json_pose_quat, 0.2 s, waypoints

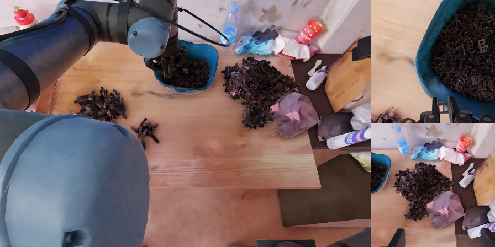R 373 -324 433, 51 1 -86, 1 -100 0, 88. L 561 69 137, 0 0 -100, 34 -94 0, 14. Camera 86 13 753, 43 0 -90, 0 -100 0
{"right": {"position": [0.373, -0.324, 0.433], "rotation": [0.002, -0.965, -0.005, -0.263], "gripper": 0.088}, "left": {"position": [0.561, 0.069, 0.137], "rotation": [0.002, 0.985, 0.174, 0.000], "gripper": 0.014}}

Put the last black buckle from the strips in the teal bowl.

{"left": {"position": [0.612, 0.020, 0.132], "rotation": [0.002, 0.985, 0.173, -0.001], "gripper": 0.000}}
